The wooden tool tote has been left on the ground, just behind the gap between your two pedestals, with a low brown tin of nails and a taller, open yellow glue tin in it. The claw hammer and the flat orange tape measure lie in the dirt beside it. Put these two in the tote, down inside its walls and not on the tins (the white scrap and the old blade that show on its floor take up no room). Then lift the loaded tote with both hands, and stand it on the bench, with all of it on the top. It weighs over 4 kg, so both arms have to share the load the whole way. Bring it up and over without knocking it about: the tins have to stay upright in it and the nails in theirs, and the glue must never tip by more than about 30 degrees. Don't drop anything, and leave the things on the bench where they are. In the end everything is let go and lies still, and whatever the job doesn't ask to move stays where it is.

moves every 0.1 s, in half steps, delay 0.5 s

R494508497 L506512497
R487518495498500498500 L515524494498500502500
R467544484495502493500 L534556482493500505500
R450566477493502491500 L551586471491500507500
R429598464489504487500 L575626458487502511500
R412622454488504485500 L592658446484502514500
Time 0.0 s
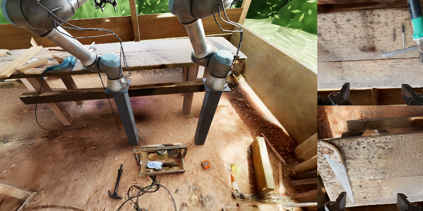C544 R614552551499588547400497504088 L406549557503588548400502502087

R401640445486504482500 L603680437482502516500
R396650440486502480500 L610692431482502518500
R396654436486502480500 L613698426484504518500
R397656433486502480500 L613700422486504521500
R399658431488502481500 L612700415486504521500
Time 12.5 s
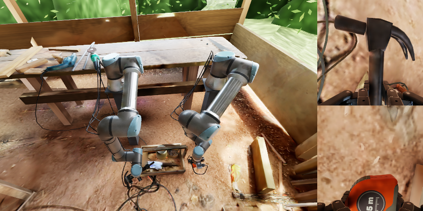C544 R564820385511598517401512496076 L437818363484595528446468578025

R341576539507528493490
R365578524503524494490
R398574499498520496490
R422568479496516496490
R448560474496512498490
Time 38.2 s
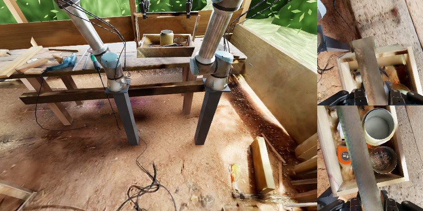C544 R551561542505600504529495596035 L473559543497600502529500596034

R503544659502488502490 L507548625500488500490
R504556651502486500490 L506558611502486500490
R502566645502484500490 L507568601502484500490
R501574625502486500490 L505576583502486500490
R501580607502486502490 L505582569502486500490
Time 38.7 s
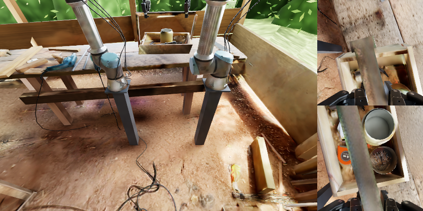C544 R552565568504600504528495596035 L474564568497600502528499596034

R499576580502490502490 L505578551502490500490
R500572560502492502490 L502576536500492500490
R498556540504494502490 L501560524
R497542526 L500548514
R498526516 L499530508
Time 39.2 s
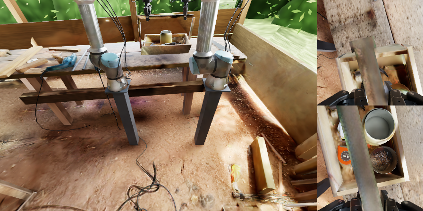C544 R553574587504600504522495597035 L475572583496600501522499598034

R497512510 L500518504
R497504508 L500510502
R497498506 L498504502
R497496506
R497494506
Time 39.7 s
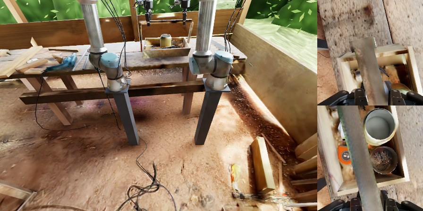C544 R553585596503600505518495598035 L475583588496600501518499598034

R498494504
R498496504
R498496504
R498496502
R500496502
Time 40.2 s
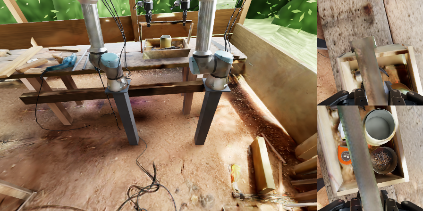C544 R553586596503600505517494598035 L475584589496600501518499598034

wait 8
L500500498
R500498502 L500502498
R500500500 L500504496
R500502500498500498490 L500506496
R500506500 L500510496
R502510500 L500514496498500500490
R502512500 L502516496
R502514500496500498490 L502518498496500498490
R502514500 L502518498
R502514500 L502518498
R502510500 L502514496
R502506500 L502508498
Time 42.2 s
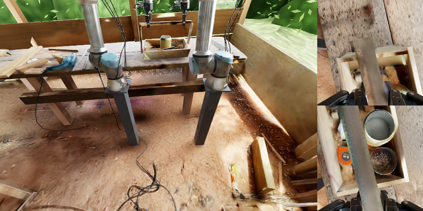C544 R553587597503600505517495598035 L475586588496600501517499599034

R500504500498500500530 L500506498498500500530
R500502498500500500530 L500504498498502500530
R500502498500500500530 L500502498498502500530
R500502498500500500530 L500502498498502500530
R502502496498500500527 L500502498498500500524
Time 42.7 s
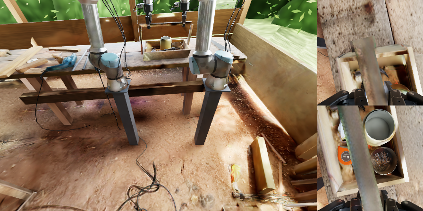C544 R553589597504600504517496598035 L475588588497600500517500599034

R503506494498500500510 L500502498500500500510
R503506494
R502506496
hold
hold
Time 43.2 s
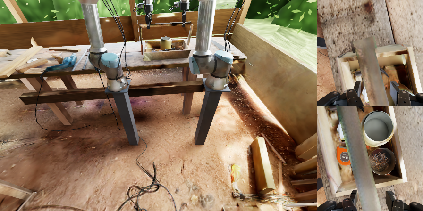C544 R553589597504600505517495598065 L475588588498600500518501598064

hold
hold
hold
hold
hold
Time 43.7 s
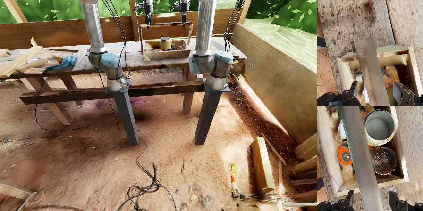C544 R553589596504600504517496598065 L475589588497600500517501598064

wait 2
R498488500500502500524 L500490500498500500524
R498478500500500500524 L500478500498500500524
R501446492500500500524 L496448496498500500524
R503420486500500500524 L495420491500500500524
R511384469500500500513 L482386478500500500511
R521358454 L472358465
R530356443 L465356454
R535364437 L459364447
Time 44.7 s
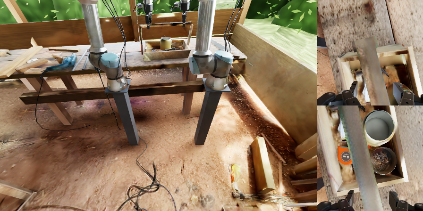C544 R553588597504600504517496598076 L475587588498600500518501598077

R530392443 L463392452
R525418452 L468418460
R518448468 L479448474
R510470479 L488468483
R505484488 L493484491
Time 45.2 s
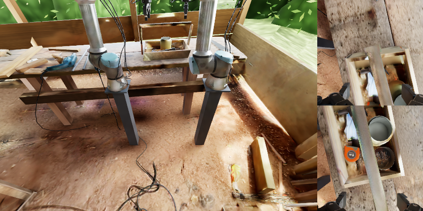C544 R556569591504600504517496598088 L472569584498600500518501598088

R503492494 L496492496
R500496496 L498496498
hold
hold
hold
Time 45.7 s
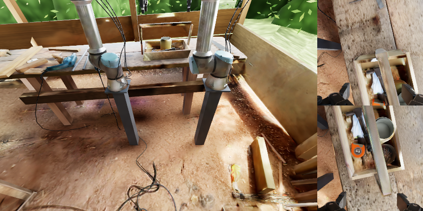C544 R559560586504600504517496598088 L468559579498600500518501598088

hold
hold
hold
hold
hold
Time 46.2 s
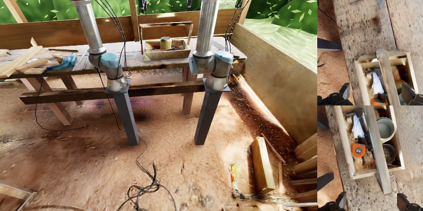C544 R559559585504600504517496598088 L468558579498600500518501598088

hold
hold
hold
hold
hold
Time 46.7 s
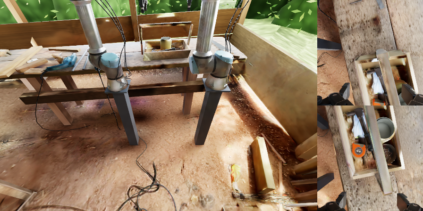C544 R559559585504600504517496598088 L468558579498600500518501598088

hold
hold
